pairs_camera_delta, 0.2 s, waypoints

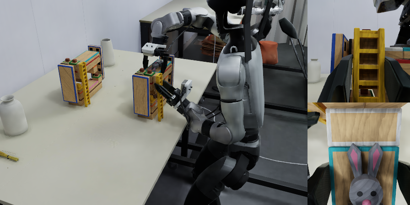R 1 -119 1178, -15 97 20, -90 -22 37, 63. L 19 -72 1104, -76 -64 3, 41 -45 79, 31. Camera 638, 0 -87 -49

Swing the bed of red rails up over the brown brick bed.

R: position x=+10 y=+8 z=-8 rotation rx=-2.0 ry=-0.2 rz=-3.4 grip=-40 | L: position x=-8 y=+5 z=+3 rotation rx=-0.4 ry=+0.2 rz=-0.6 grip=-31
